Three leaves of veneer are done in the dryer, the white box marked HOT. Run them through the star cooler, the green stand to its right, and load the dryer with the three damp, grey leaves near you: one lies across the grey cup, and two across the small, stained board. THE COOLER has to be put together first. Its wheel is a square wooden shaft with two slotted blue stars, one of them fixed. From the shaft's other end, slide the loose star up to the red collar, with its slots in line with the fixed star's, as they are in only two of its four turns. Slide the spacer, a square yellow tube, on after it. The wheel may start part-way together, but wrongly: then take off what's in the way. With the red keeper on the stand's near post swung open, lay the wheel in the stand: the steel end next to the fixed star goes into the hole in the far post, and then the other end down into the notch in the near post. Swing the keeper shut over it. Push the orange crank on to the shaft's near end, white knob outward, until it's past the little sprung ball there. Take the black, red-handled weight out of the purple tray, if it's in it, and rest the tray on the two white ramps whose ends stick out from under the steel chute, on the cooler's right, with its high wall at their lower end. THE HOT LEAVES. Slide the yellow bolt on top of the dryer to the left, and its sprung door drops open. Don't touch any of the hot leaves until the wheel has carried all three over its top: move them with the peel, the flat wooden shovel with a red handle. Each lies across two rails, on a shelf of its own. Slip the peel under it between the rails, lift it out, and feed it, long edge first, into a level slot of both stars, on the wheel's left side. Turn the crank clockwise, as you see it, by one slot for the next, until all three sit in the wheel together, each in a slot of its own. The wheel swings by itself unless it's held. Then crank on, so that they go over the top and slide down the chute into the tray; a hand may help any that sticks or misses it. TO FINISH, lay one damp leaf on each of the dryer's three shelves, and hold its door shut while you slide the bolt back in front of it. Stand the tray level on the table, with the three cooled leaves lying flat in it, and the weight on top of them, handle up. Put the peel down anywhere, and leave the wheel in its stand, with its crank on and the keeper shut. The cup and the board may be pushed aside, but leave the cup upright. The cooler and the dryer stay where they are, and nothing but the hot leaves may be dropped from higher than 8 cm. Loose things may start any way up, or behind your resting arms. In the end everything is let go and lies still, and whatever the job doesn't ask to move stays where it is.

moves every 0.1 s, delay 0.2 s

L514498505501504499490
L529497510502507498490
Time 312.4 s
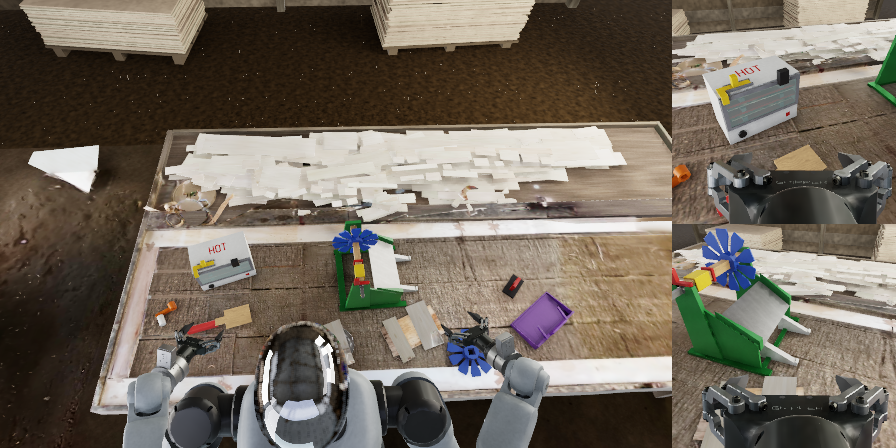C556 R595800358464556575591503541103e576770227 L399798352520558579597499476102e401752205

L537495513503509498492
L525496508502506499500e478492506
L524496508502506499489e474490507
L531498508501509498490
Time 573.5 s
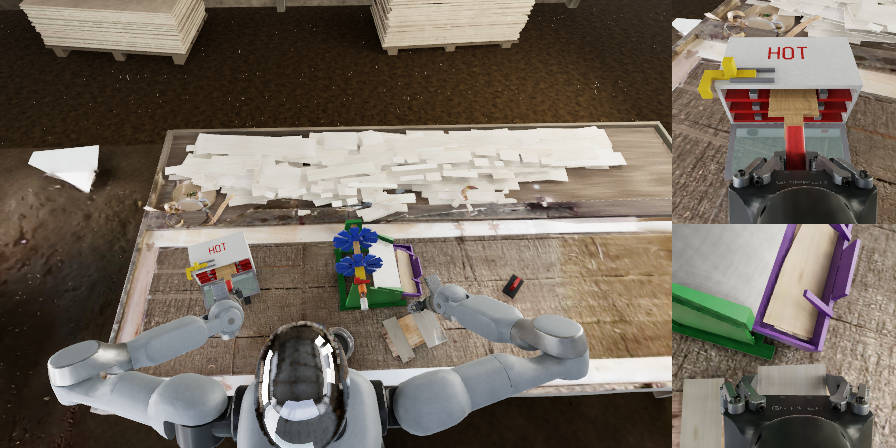C556 R577841383489594532594499535079e623708306 L406815391479575562594499533022e347729298

L501500495
L500500497
hold
hold
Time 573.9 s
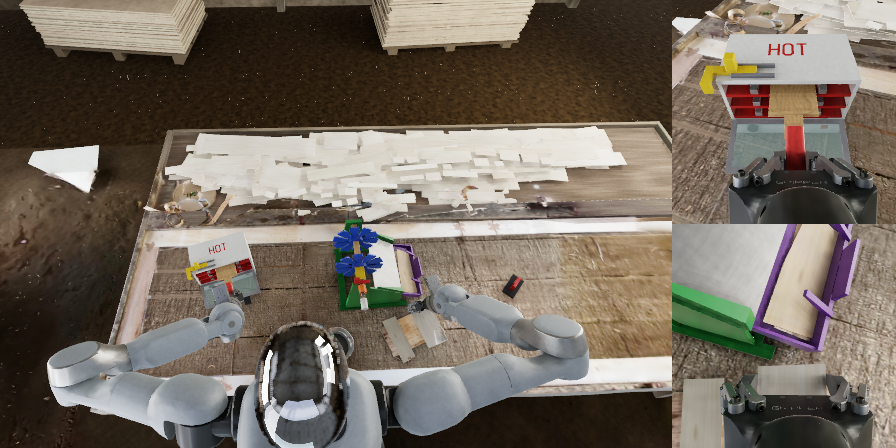C556 R577841383489594532594499535079e623708306 L407815390479575562594499533022e347729298

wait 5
L503500490
L506500481
L510501474
L510501474
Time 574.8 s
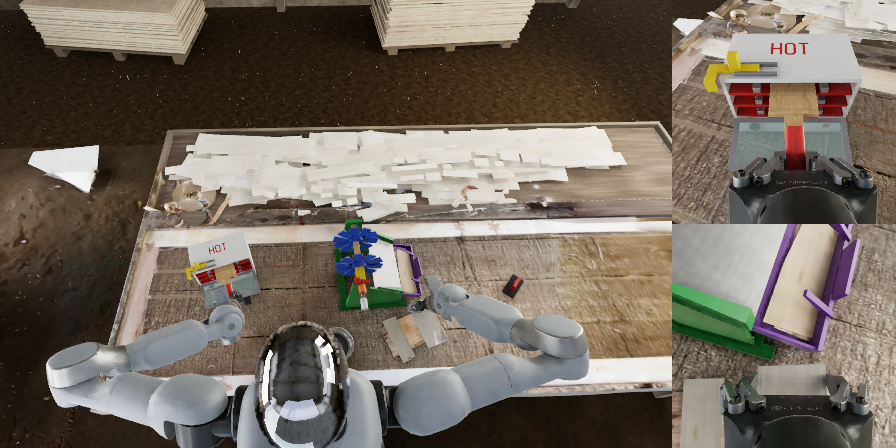C556 R577841383489594532594499535079e623708306 L407815387478575562594500534022e347728297

L510501474
Re498494506 L510501475
R491489497499497501490e500492500 L510500481500505500490
R481478493498492502490 L509500486500509500490
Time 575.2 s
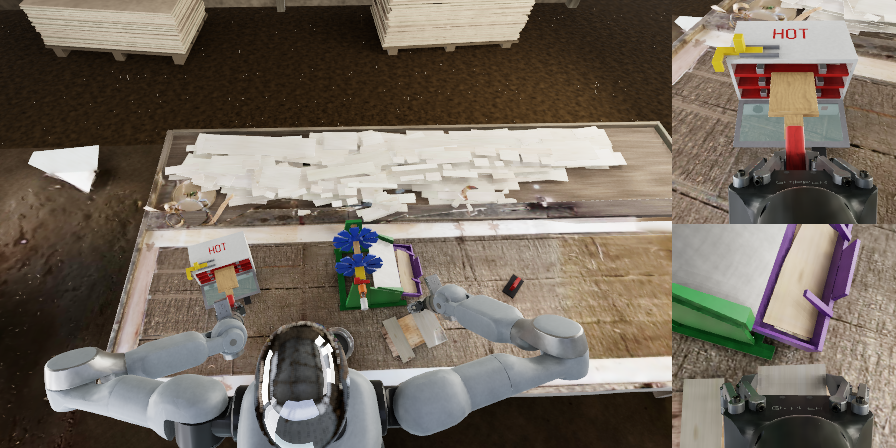C556 R577841383489594532594500534079e623707306 L410815377478575562594500534022e346728294

R474471493499490503490 L507500489500510500490
R484481495500494501490 L505500493500506500490
R483482495499494501490 L504500495499507500490
R480478492498492502490 L505500497500511500490
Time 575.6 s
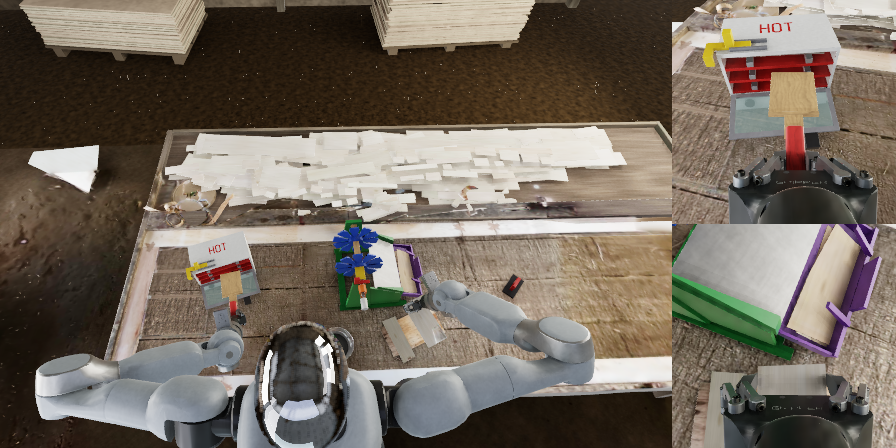C556 R571833380484594529590502543079e624705303 L413815372484575565597500524022e345724290

R475471493499491503490 L504499496500512500490
R484480496500495502490e499488499 L503501496499508500490
R483480496500494501490e498485502 L503500497500508500490
R481477492498491501490 L505499498500511500490
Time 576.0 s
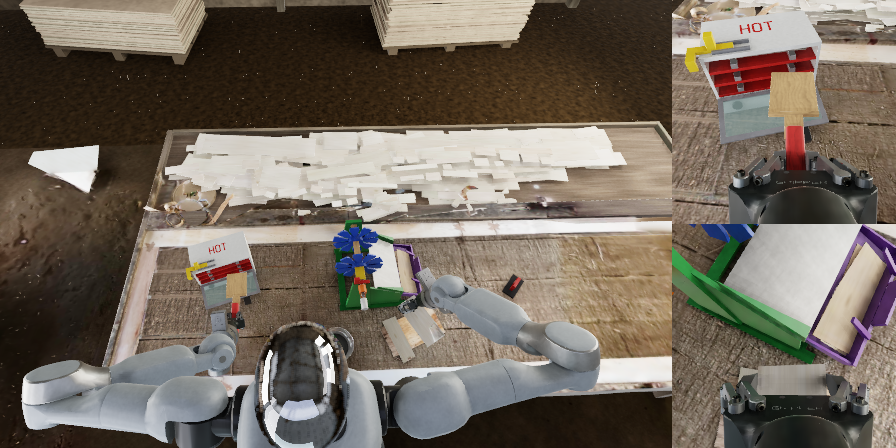C556 R563825377479594525585506552079e624703300 L414815370493575566599500510022e343719285

R475471492499490502490 L504500496499512500490
R485482496500494501490 L502500498500507500490
R483482494499493501490e495481506 L501500498500507500490
R480478491498491501490e492471511 L506500497500511500490
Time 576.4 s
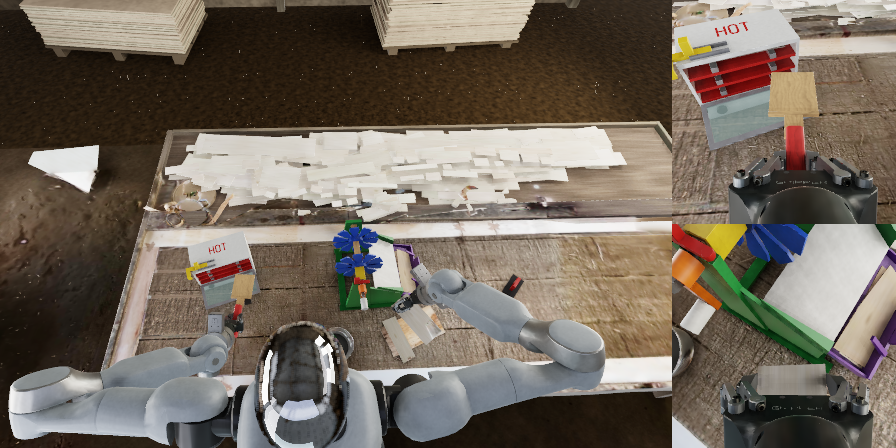C556 R556816375474594521579508560079e624698300 L417815368503575566600500496022e342714280

R476470493499490502490 L504500496500512501490
R486481495500494501490 L502501497500507500490
R486482495499494501490e491476508 L503501496500507500490
R481478491498492501490e488469511 L507500494500510500490
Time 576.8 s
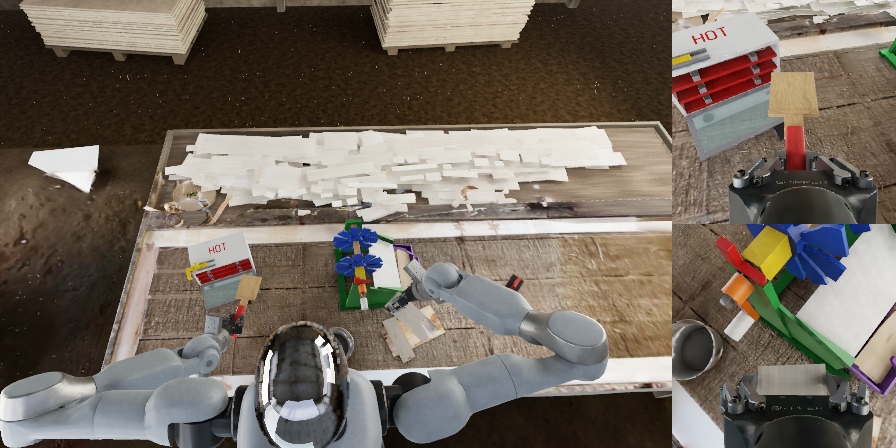C556 R549808372470594516573511568079e622691302 L419814367512575565599500483022e342710277

R478472493499490501490 L507500492499512500490
R486483494499493501490 L504501495499508500490
R485484495500494500490 L504500496500507501490
R478479492499493501490e482468511 L509499495500510500490
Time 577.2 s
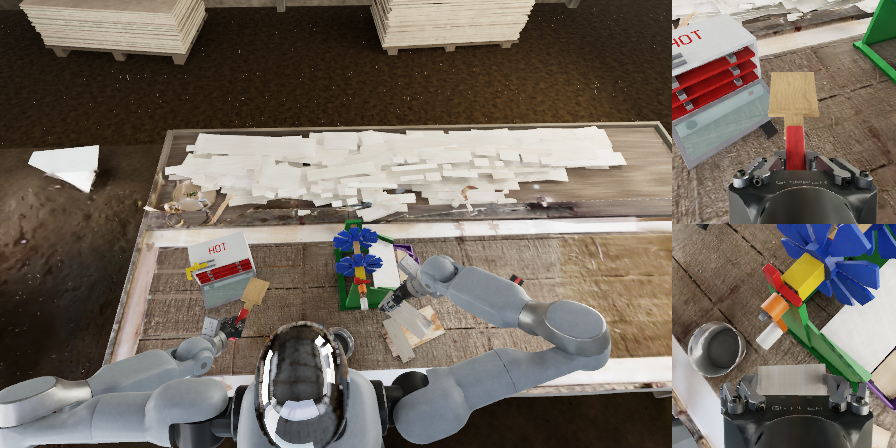C556 R542799369466593511564515575079e618681306 L421814364521575563595499469022e342706274

R472473491499492502490e477460514 L511499492500512500490
R486484495500495499490 L505499496500508500490
R482489495500497500490 L506500494500508500490
R472488494499497500490e478476516 L510499492500510500490
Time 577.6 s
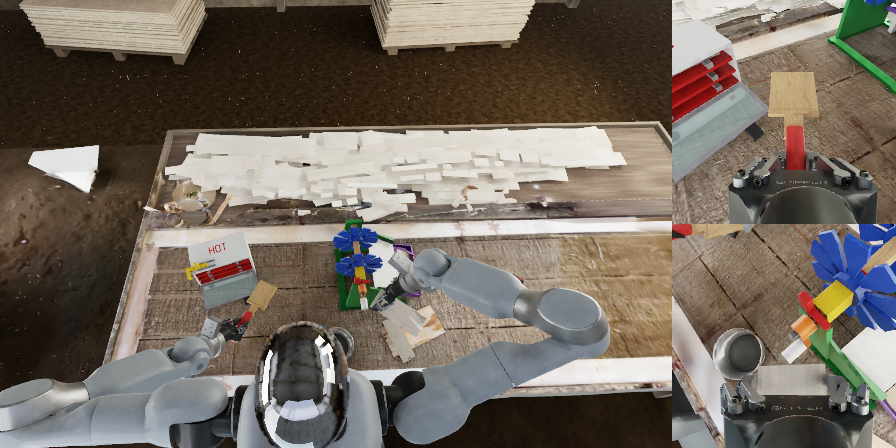C556 R534791367463593507558517580079e613672308 L425814361529575560590500457022e343704272

R466486493499496500490e471469519 L513499490500512500490
R480492496500497499490 L507499495500507500490
R479498497501500499490 L507500493500507501490
R470500497501503499490e471479520 L512499490500511500490
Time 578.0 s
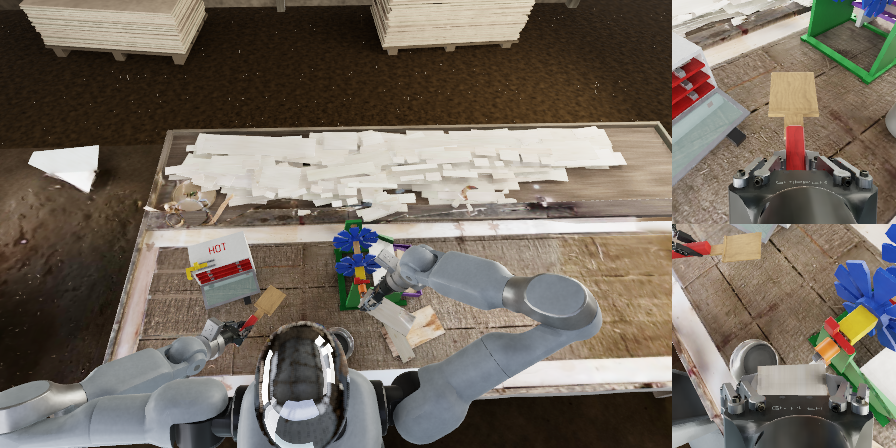C556 R523786364463593504554518582079e604663314 L429814357538575555583499444022e343703271

R462501493500503499490e460474525 L516499487500512500490e500496504
R479502495 L508500494500507500490e500497504
R479507497501503499490 L511499492499508500490
R472512500501508499490e464488525 L515498490500511500490
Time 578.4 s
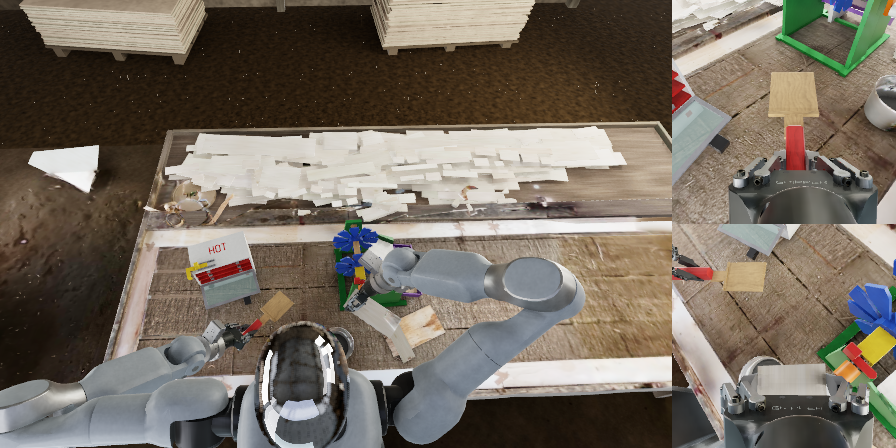C556 R512785364463593507558517580079e594656321 L433814353544575549574500433022e343702271

R465515496501508498490e454488531 L518497488500512500490
R480511497501504497490 L513498492500507499490
R480513496500505498490 L513498492500508499490
R474517501501509498490 L516498489500511500490
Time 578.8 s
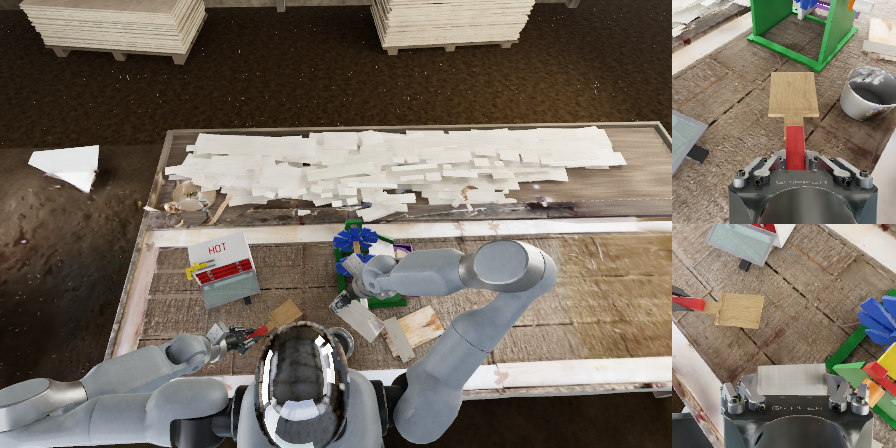C556 R501789364466593513566514574079e581652330 L438813349550575542564500423022e343702272

R468521499501510497490 L518498488500512500490
R478514498501506498490 L513498493500508499490
R478514499501506498490e483518524 L513497493500508499490
R474517502502510498490e483529530 L515498490501510500490
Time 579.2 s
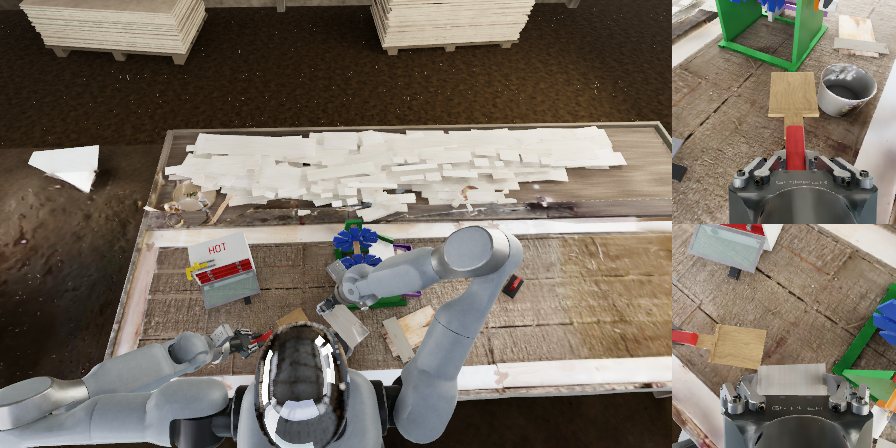C556 R491795364470594518575511565079e570655340 L444813344556575534553499415022e343704273

R465520499501511499490 L518497488501512500490
R476513498500506499490 L513497492500508500490
R477514500501506498490e489534524 L506497500
R475517504502510498490e488545528 L502498502
